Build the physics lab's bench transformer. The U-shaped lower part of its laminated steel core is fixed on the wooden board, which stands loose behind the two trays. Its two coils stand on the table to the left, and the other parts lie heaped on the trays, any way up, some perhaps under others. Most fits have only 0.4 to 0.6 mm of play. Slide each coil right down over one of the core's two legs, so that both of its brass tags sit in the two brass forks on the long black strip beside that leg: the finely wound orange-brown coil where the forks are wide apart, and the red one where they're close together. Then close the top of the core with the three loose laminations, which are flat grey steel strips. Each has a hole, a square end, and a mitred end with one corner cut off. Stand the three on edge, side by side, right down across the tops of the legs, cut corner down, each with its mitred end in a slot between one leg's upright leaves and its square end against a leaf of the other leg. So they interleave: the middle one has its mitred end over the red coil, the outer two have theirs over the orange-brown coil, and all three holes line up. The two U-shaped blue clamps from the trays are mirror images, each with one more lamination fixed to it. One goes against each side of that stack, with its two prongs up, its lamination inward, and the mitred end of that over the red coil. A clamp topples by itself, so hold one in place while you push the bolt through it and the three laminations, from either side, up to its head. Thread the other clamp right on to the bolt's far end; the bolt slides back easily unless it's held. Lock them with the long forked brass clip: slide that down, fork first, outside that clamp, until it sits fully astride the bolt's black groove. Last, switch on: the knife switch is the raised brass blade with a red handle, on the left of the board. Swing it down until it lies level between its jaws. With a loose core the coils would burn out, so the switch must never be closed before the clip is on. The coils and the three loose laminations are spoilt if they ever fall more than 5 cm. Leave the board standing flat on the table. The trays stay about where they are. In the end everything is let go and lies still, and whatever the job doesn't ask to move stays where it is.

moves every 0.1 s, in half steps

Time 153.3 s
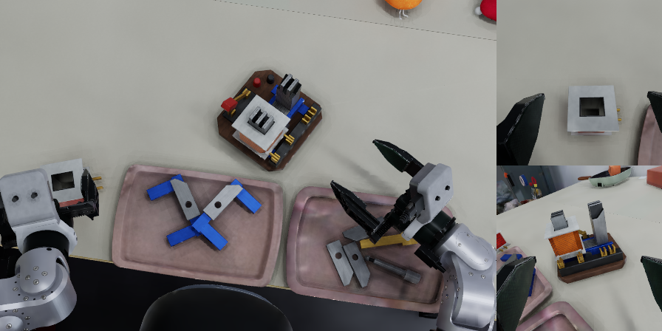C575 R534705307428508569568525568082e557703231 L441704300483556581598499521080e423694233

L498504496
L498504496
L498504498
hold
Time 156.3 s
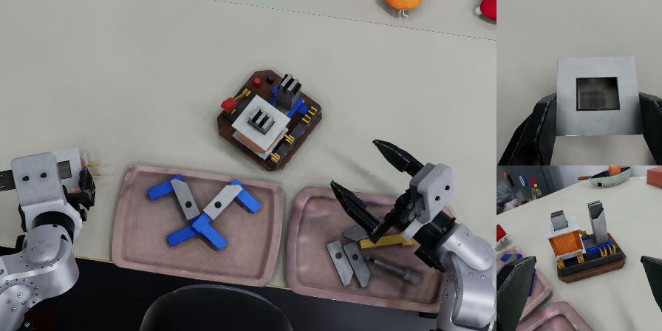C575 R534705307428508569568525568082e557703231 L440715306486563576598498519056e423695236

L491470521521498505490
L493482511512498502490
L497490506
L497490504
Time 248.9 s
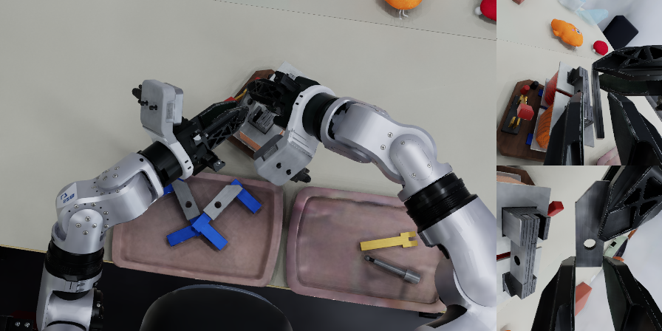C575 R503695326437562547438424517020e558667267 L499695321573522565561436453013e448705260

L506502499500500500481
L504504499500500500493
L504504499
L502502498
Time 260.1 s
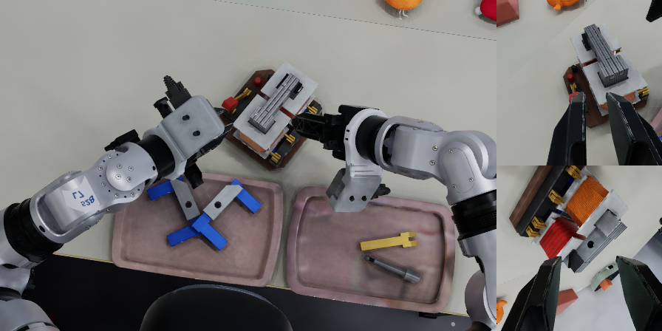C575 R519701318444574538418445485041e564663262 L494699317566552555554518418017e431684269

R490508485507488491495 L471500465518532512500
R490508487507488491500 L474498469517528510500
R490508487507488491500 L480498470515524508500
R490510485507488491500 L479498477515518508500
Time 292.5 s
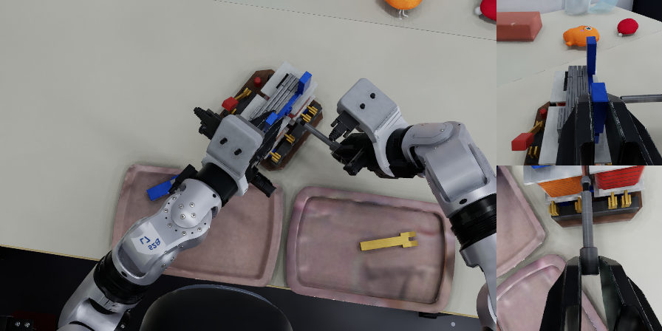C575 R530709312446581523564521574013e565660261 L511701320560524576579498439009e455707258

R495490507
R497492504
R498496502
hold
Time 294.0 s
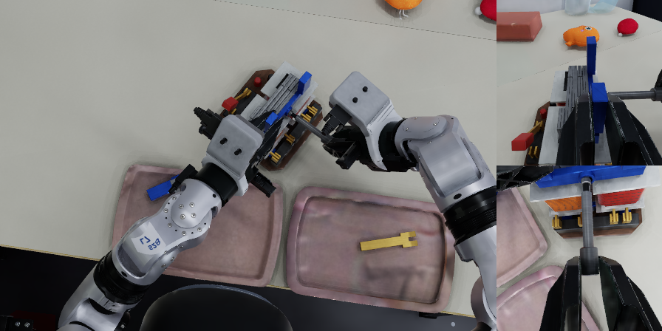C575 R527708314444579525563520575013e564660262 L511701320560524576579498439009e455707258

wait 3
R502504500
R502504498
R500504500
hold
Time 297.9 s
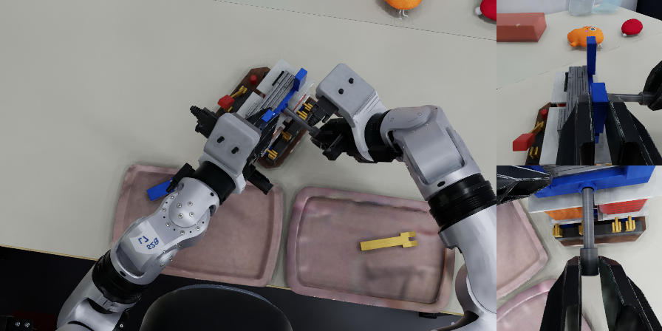C575 R523709316444579524562522575013e560661265 L510700321559524577580499440009e454707258

hold
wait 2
R498498502500500498490
R499498504498498496490
R499498504497496494490
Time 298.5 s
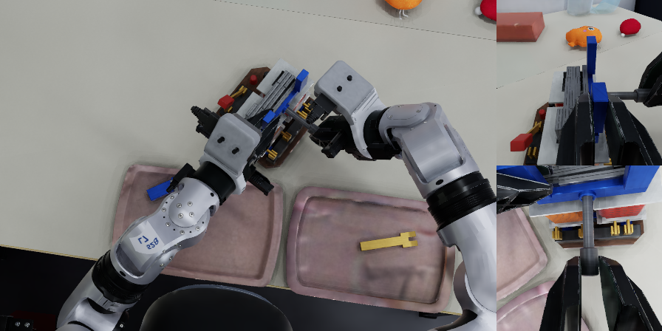C575 R522708317444579524561520576013e560661266 L510700320560524576579498439009e454707258

R500500502495496495490
R507508495491498493490 L495502505
R505508495491498493490 L495502505
R504508498491500493490 L495502505
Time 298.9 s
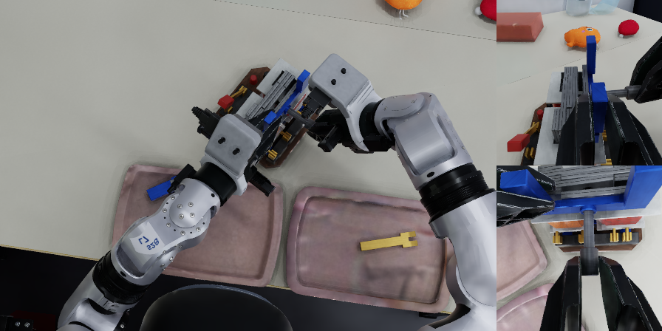C575 R521707318445580522560520578013e558660267 L510700320560524577579498439009e454707258

R502508498493500495490 L496502502
R504508498494502497490
R505508495496502497490
R507508495496502497490
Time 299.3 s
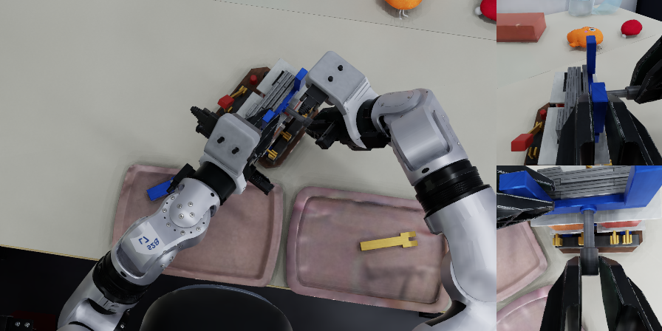C575 R521707319445581521560520577013e557660268 L510700320559524577580498440009e454707258

R507508493
R507508493496500497490
R507508493
R507508493
R505506495
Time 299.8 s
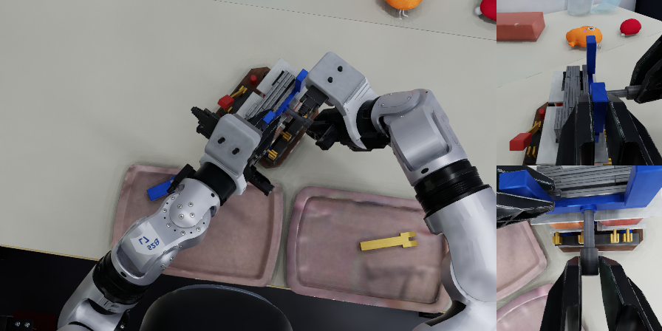C575 R521708318446581521560520578013e557660268 L510701320559524577580498439009e454707258

R506504497
R504504498
R504504498
R502504498
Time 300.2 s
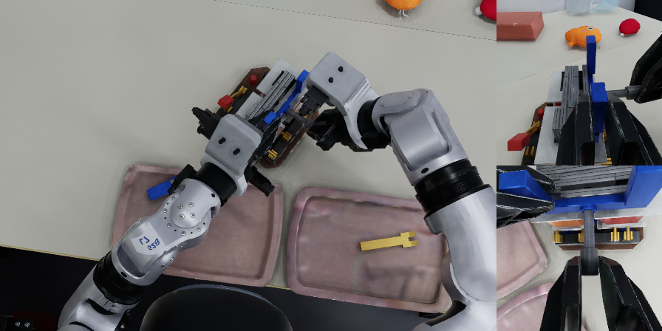C575 R521708318446582520560521577013e556660268 L510701320559524577579498439009e455707258

R502504500
R502504500
R502504500
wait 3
R495502505
R489502509
R485502512
R482500514 L504498498
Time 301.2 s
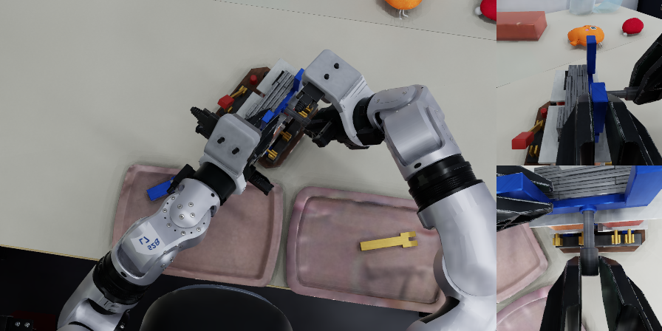C575 R520708319446582519560522577013e554660270 L510701320558524577580499440009e454707258

R480498517 L504498498
R482496514
R487496510
R489496509
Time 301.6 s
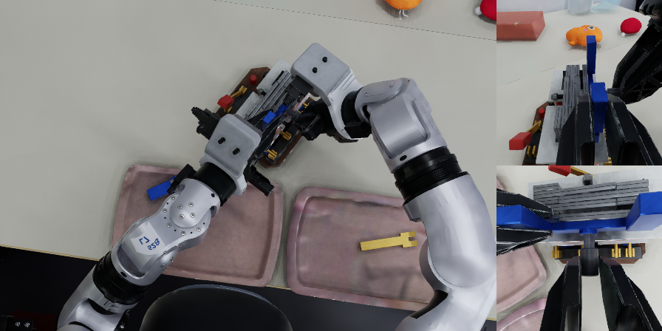C575 R517708321447582519560521577013e551661272 L510701320559524577580498440009e454707258

R491496509
R491496507
R491496507
R493496507
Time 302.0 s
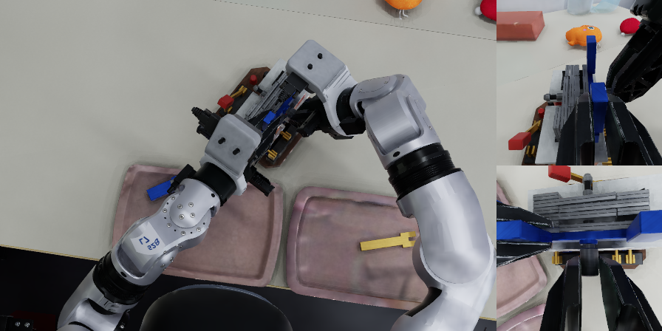C575 R516709322446582519560521577013e550661272 L510701320559524577580498439009e454707258

R493496507
R495496505
R497496504
R497494504
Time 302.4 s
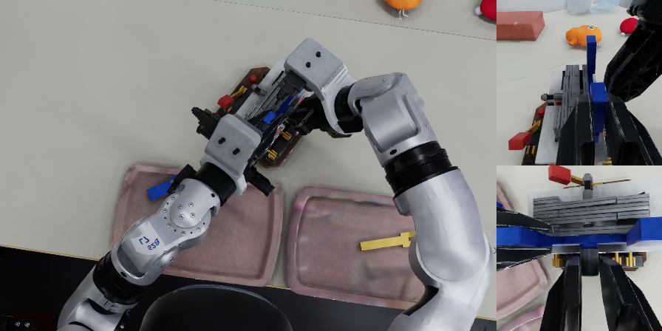C575 R515709322446582519560522577013e549661273 L510701320559524577580498439009e454707258

R497494504
R496496502
R497496504
R496496502
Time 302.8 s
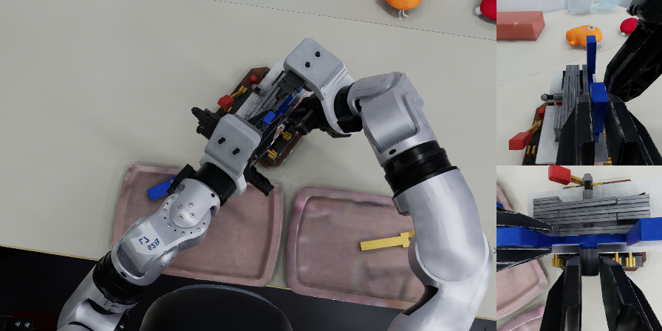C575 R515708323447582519560521577013e549661273 L510701320559524577580498440009e454707258

R498496502
R498496502
R498496502
R498496502
R498496502
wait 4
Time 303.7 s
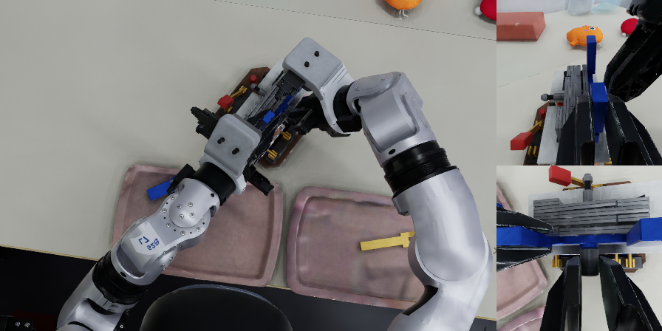C575 R515708323447582519560521577013e549661273 L510701320559524577580499440009e454707258

R500498500500500500514 L500500500500500500514
R500498500500500500509 L500500500500500500511
R499500496498500500506 L500498502502500500507
R496512486492500501500 L495494507
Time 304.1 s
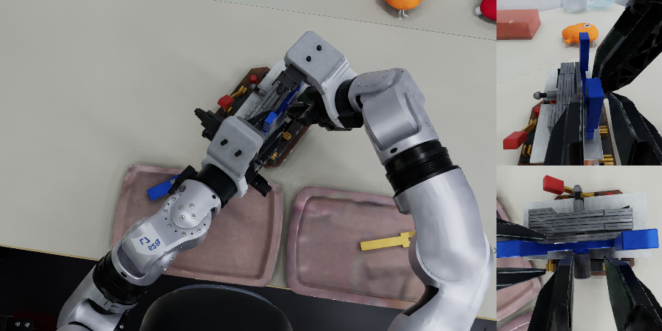C575 R516706325447582523561517577022e549660273 L511701319560525576578498438019e454707258

R496512486492500501500 L497496504
R497510490494498501500 L497498504
R497506494 L489496493
R499504496 L481494480
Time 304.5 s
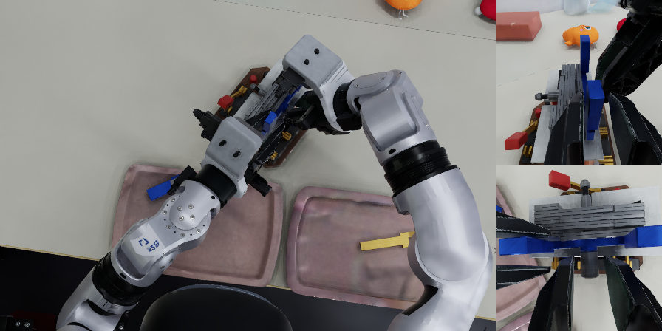C575 R515707323446582520560520577022e549660273 L511701319560524576579498438019e454707258

R510494497 L465498460506498501500
R517480494 L455502447512496502500
R516474486505500505500 L449510446523498503500
R509470479509496511500 L451508448529500502500
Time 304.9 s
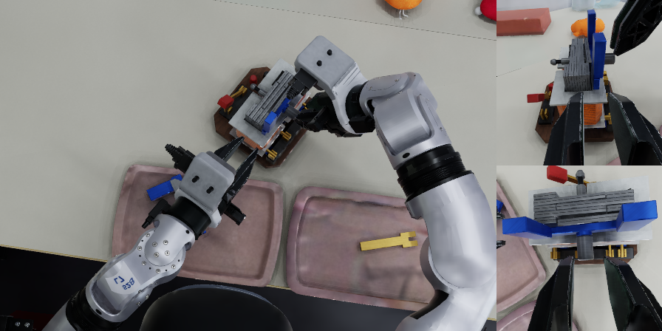C575 R519705322446581522561520576022e552659271 L501705310557522579581504441019e445708246

R499470474512494517500 L449512450531502502500
R489478479510492513500 L472498467524502499500
R485480478512490513500 L463492479520504495500
R483480474516488516500 L445498481515506494500
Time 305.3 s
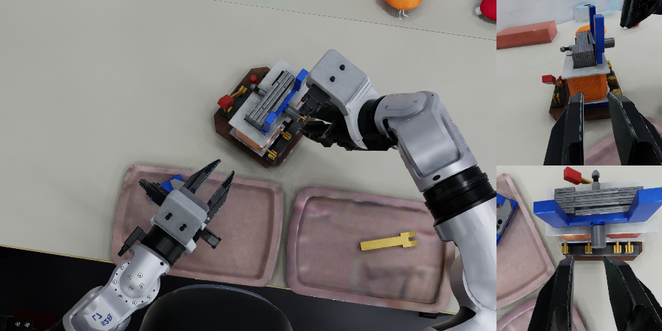C575 R519702318440576525557519580022e559659266 L493707304558512580580511441019e435705235

R484478468521488519500 L423506480515506494500
R481480476516490516500 L446496489513506492500
R477480479516488512500 L444486503507508489500
R477482479517486510500 L433482511498510488500
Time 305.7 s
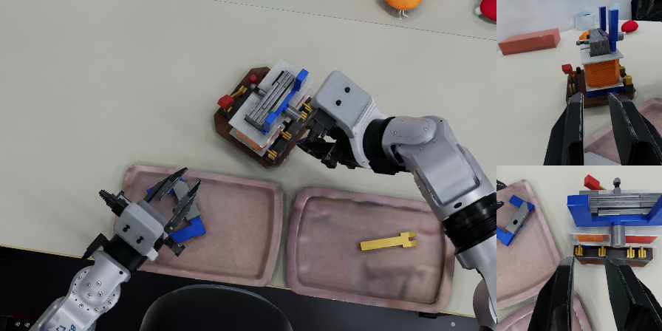C575 R518700313433569528551516584022e565661260 L483707302563505578577511437019e429700229

R479484475519486510500 L415484515494510485500
R480484482515488508500 L437486512496506488500
R478486485513488506500 L441478524492504485505
R478488485515486504500 L438474532488508483505
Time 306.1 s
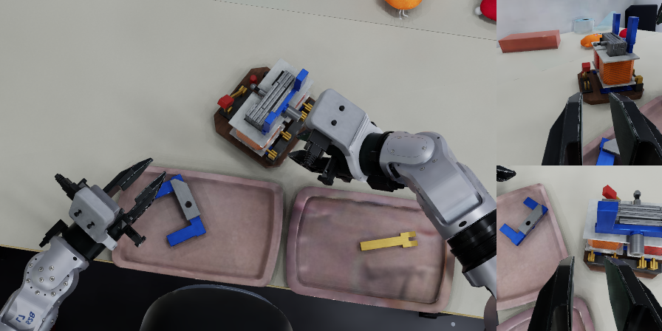C575 R515699309428564527544512589022e567661257 L472704305568503573573502432021e424695230

R479492481516484502500 L427470544481508480500
R473494479518480498500 L430466551479504479500
R467498476520476495500 L435464557475500477500
R467500478517478494500 L444468550477498479500
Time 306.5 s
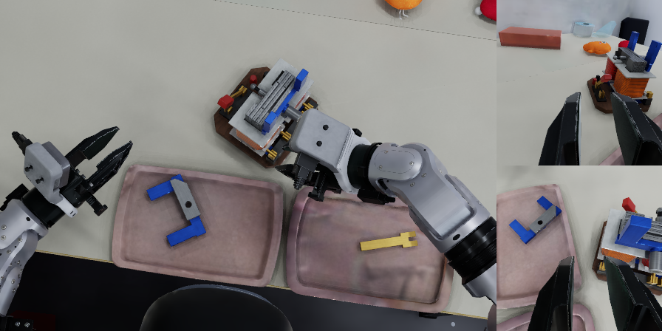C575 R510699305426563525534502594022e568662257 L462699313571503570570484430023e420690237

R461506479517476490500 L448468553475492479500
R457510479516472486500 L451464559473490477500
R466508486515476488500 L460468550478490483500
R464512489512476482500 L464472551477484481500
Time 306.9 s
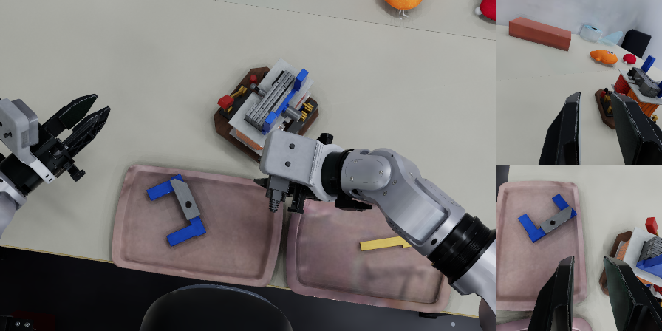C575 R504700302427565520521493598022e566662259 L457694322570505572569468435023e419687244

R454516488511472478500 L465468559475480479500
R446524489513468472504 L468466561475476481500
R451530492510468470500 L472476550476476485500
R451532496508470469500 L482488529485484492500
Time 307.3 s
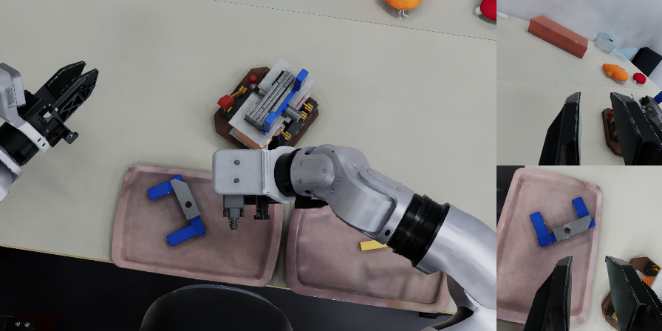C575 R493704299435575509495485599025e557662268 L453690332561509579571451451023e420686250

R452532502508472469500 L486492514494492497500
R450534506506474467500 L487492506
R453534510506476467500 L488488504
R474524514505486477500 L490486503
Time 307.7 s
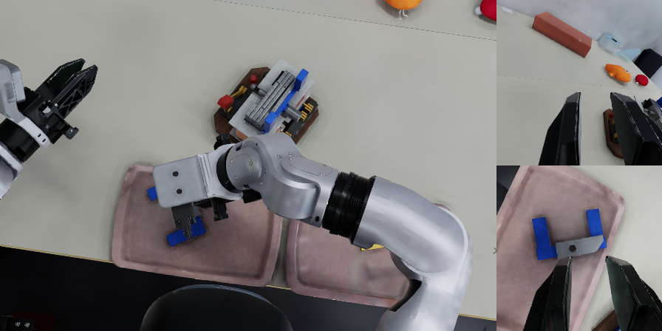C575 R483710298449586500474485595026e543661275 L453690332560511579572449453023e420685251

R482520514504490481500 L490486503
R477516513502488482500 L490488503
R469516510502486482500 L492492503
R480512515502490486500 L496494502
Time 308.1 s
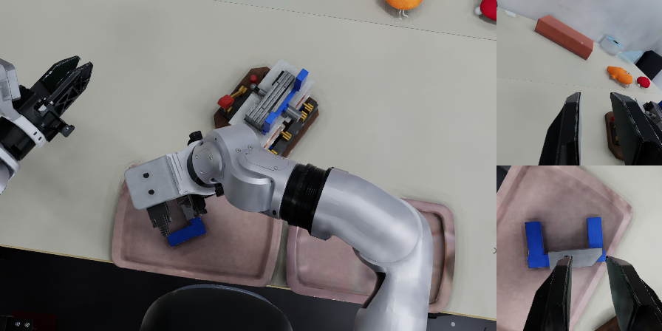C575 R478713299458591497466487593026e534660277 L452689333559511580573449454023e420685251

R485510512502494488500
R487508512503494490500
R489506509503494492500
R489506509501494492500
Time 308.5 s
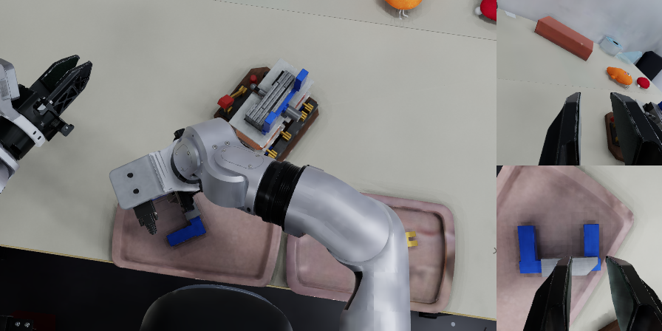C575 R475715300464593495460490591026e527661277 L452689333559510580573449453023e420685251

R489504509501496492500
R489506509503496492500
R495502511503498496500
R499500508
